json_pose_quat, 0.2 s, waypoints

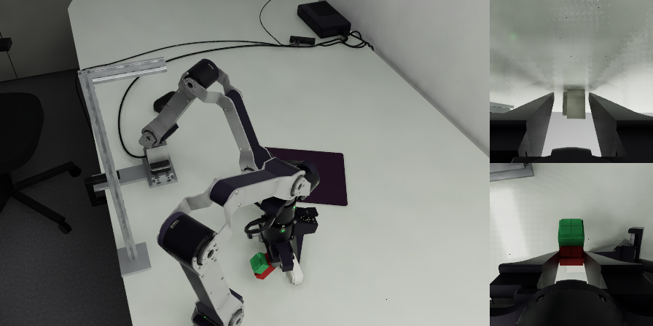R 164 -171 112, -3 3 -100, 10 99 3, 31. L 224 -128 13, -5 -79 -61, 100 -6 -1, 40. Camera -88 -726 955, 24 69 -68, 95 -32 0
{"right": {"position": [0.164, -0.171, 0.112], "rotation": [0.017, -0.051, -0.998, -0.013], "gripper": 0.031}, "left": {"position": [0.224, -0.128, 0.013], "rotation": [0.298, 0.652, 0.618, -0.322], "gripper": 0.040}}

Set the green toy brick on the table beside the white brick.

{"right": {"position": [0.166, -0.172, 0.111], "rotation": [0.024, -0.069, -0.997, -0.017], "gripper": 0.000}, "left": {"position": [0.225, -0.127, 0.018], "rotation": [0.307, 0.652, 0.613, -0.324], "gripper": 0.042}}
